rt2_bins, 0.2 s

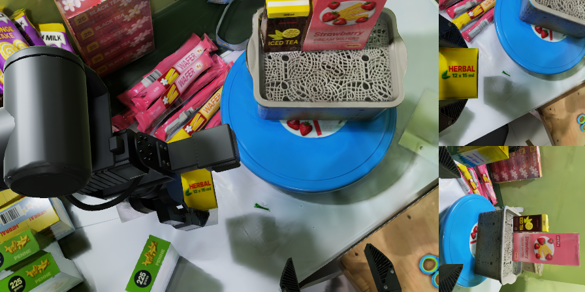R 351 -104 219, 89 35 -27, 37 -93 -1, 108. L 384 94 218, 13 -34 -93, -93 -37 0, 65. Camera 218 28 997, 30 6 -95, 19 -98 0

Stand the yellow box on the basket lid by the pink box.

0 126 149 130 128 127 138 0 130 113 144 128 128 137 197
